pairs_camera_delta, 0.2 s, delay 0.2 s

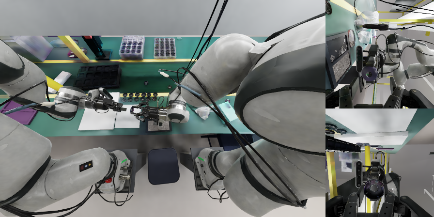R -194 11 597, -99 -11 10, -14 91 -40, 42. L -253 -6 588, 99 15 -5, 2 -41 -91, 65. Camera 718, 1 -41 -91

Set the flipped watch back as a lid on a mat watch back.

R: position x=-18 y=-13 z=-7 rotation rx=-0.1 ry=-2.5 rz=+2.0 grip=-17 | L: position x=-2 y=-1 z=+2 rotation rx=+0.4 ry=+0.6 rz=-0.7 grip=+1
